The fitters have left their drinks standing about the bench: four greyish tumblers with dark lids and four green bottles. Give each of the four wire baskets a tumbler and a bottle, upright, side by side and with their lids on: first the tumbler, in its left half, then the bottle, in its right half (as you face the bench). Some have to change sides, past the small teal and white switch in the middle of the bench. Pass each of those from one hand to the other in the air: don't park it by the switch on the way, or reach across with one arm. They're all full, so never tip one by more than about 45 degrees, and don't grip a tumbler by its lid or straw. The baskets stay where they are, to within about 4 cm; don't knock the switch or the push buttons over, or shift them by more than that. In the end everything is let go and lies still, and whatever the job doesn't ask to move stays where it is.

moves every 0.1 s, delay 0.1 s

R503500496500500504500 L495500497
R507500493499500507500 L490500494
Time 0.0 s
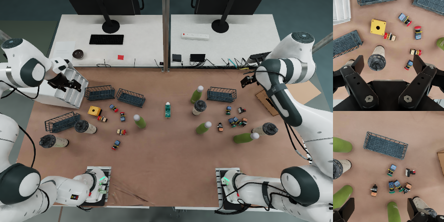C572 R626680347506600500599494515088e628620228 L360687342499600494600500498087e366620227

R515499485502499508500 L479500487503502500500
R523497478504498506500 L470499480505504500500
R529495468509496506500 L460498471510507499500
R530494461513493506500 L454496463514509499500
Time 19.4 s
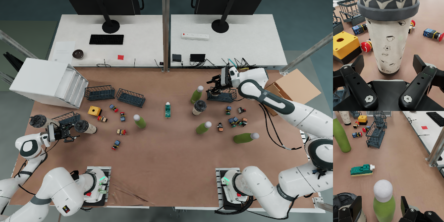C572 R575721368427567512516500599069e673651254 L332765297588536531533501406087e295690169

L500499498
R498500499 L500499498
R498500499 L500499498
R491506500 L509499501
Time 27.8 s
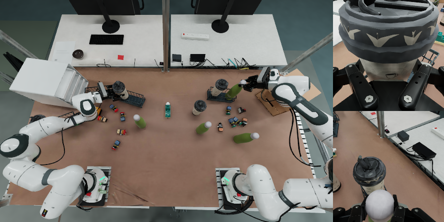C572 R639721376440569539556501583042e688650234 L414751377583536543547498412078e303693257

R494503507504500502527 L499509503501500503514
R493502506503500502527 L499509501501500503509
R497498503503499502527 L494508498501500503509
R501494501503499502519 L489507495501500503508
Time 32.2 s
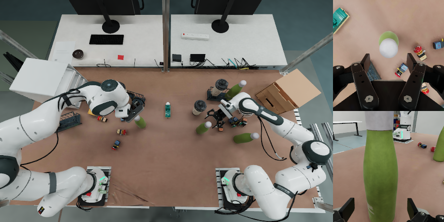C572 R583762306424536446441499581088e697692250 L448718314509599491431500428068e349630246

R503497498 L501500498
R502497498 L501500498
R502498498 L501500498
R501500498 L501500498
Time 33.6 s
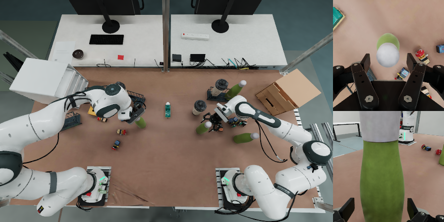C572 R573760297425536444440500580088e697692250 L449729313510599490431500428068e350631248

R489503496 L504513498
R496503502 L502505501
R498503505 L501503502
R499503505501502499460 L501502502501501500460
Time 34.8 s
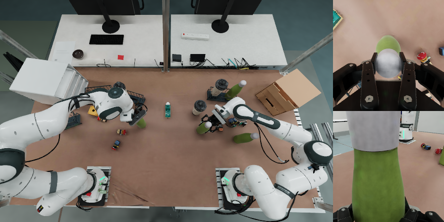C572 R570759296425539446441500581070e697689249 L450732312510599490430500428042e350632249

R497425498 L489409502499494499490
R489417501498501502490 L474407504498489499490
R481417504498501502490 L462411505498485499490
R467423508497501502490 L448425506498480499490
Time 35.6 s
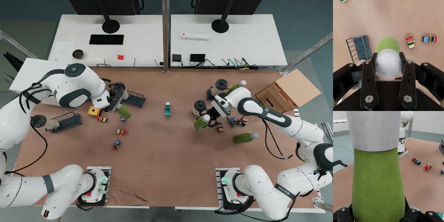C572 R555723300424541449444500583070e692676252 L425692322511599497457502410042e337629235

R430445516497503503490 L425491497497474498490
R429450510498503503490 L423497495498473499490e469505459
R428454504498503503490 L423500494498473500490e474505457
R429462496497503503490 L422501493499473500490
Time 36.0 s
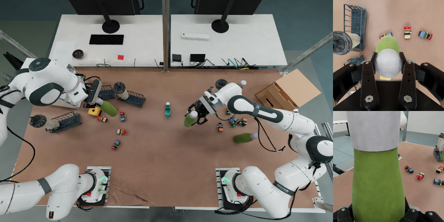C572 R533712301423541451446499584070e681672262 L398689326515599499487501401042e326631225

R430469490497503503490 L422501493499473501490
R438476487497503504490 L423500492499474501490
R445481486497503504490e468499519 L423499491499474501490
R458484488496503503490 L423499489499474501490
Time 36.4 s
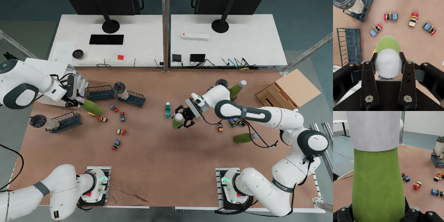C572 R512707296422541453448498586070e669668269 L370689328514599504518501402042e320633213

R468487490496502503490 L423500488498474501490e500500467
R479488494496502503490 L423503487498475500490e503498470
R485488498496502503490 L422507488498475501490
R491488502496502503490 L421511490498476501490
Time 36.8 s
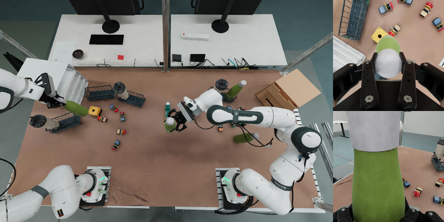C572 R501706290421541454449498586070e663668273 L342689326513599508546501411042e317635203

R495488505496502503490 L422513492499476501490
R497488506497502503490 L428514493499479501490
R498488506497502502490 L433514493499482501490
R498488506497501502490 L447511494499487501490
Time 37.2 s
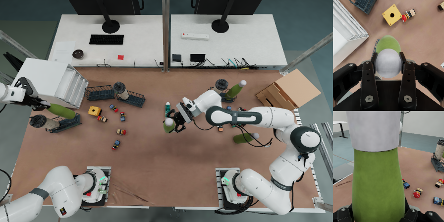C572 R500706290421540454449498586070e662668273 L315695323511599510567500426042e316636197

R498488506496501502490 L459508495499491501490
R498489506497501502490 L474503497499495501490e507494503
R499490506 L483500499e508493504
R499491504 L492496500
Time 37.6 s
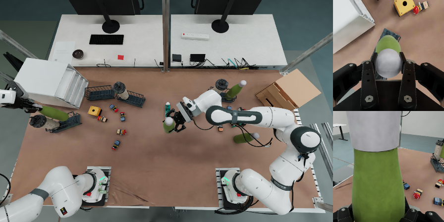C572 R500705290420539454450500587070e662668273 L301700321511599511575499434042e315637196

R499494502 L498494501
R500497500 L501492501499502502490
L502491501499503502490
L502491501499503502490
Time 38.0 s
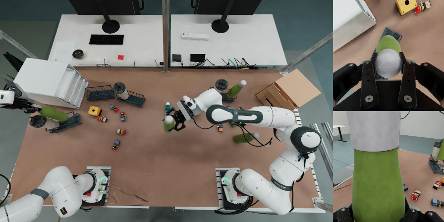C572 R500703292419538455451500587070e662667273 L299701321511599511576499435042e315637196

L502491501499503502490
L503492501499503502490
L503493500498502502490
L503496499
L503498498
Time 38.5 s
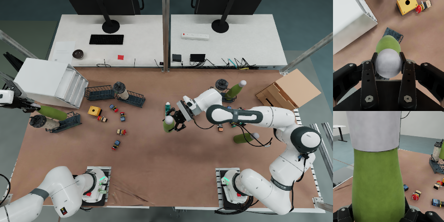C572 R500703291419538454451500587070e662667273 L299699322510599512574501433042e316636196

L502499498
L501500498
L499501498
L499501498
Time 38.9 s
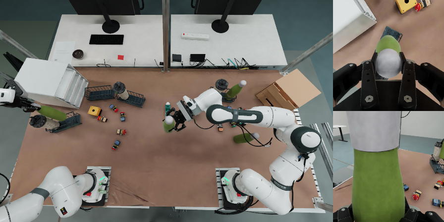C572 R500703291420538454451500587070e662667273 L300699322508599510574500433042e318634198

hold
hold
hold
hold
hold
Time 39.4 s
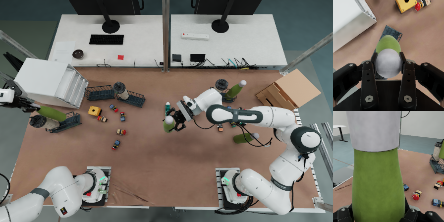C572 R500703291420538454451500587070e662667273 L299699321508599509574500433042e318634198

L502501501
L502501501
L502501501
Re497489496 L502501501
Re493476491 L502501501
Re488463485 L502501501
R501505502503500497490e483450479 L502501501
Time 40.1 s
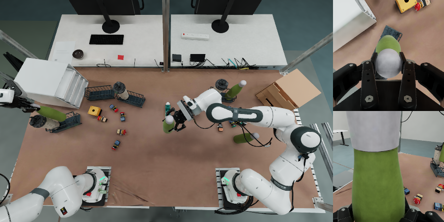C572 R499701291418533452450501587070e661666272 L299699321509599509574500433042e318634198

R501507503504501495490e478440474 L502501501
R501507503505501494490e474437470 L502501501
R502507503505501494490e471439468 L502501501
R502506503504501495490e471445468
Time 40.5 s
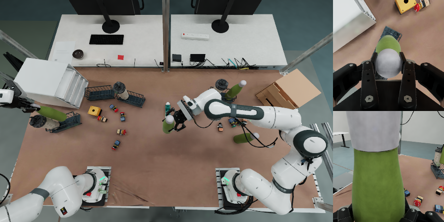C572 R499701290419533452450501586070e657655268 L299699321510599510574499433042e317635197

R502505503502501497490e471453469
R502503503
R501501503
R500498502498500503490
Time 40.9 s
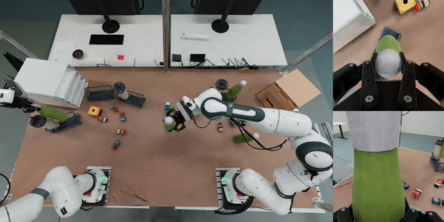C572 R500704291421541455450500587070e648641259 L300699321510599510574499433042e317635197

R499495500497500505490
R499495500496500505490
R498495499497500504490
R498495498497499504490
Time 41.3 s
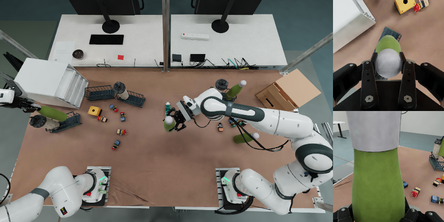C572 R500704292420541455451500587070e647639257 L300699321510599510574499433042e317635197

R497495498498499503490
R497496498498500503490
R498497499
R499498500
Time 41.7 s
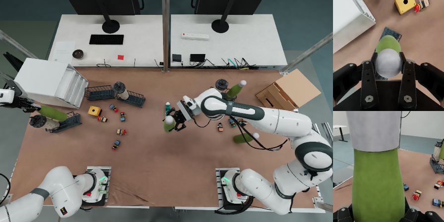C572 R500703291420537454450500587070e648640259 L300699322510599510574499433042e317635197

hold
hold
hold
hold
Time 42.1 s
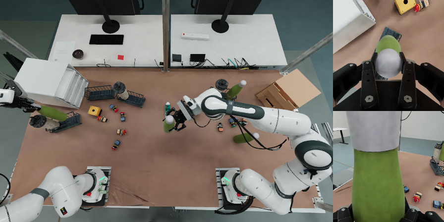C572 R500703291419536453450501587070e649641260 L300699322510599510574499433042e317635197

hold
hold
R501502500
R501503500
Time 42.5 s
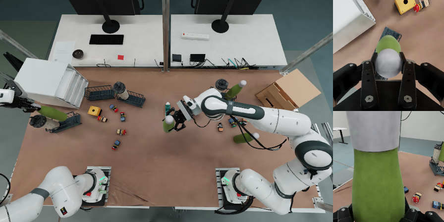C572 R499702291419536454450500587070e649641260 L300699322510599510574499433042e317635197

R501503500
R502503499
R502503499
R502503499
R502503499 L500502500
R502503499 L501504501
R502503499 L501511501
R502502499 L502518502
R502502500 L501527501
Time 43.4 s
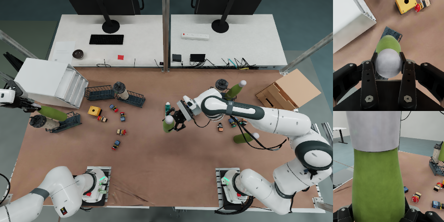C572 R499702291419536454451500587070e649641260 L300700322509599510574500433042e317635197

L501534500
L500541500
L501546500
L501543500
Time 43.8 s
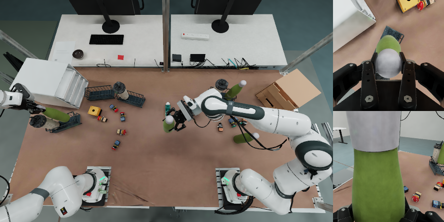C572 R500703291419536454451500587070e649641259 L300710322508599510574501433042e316636197

L502538501
L502525501
L502514502
L501507501
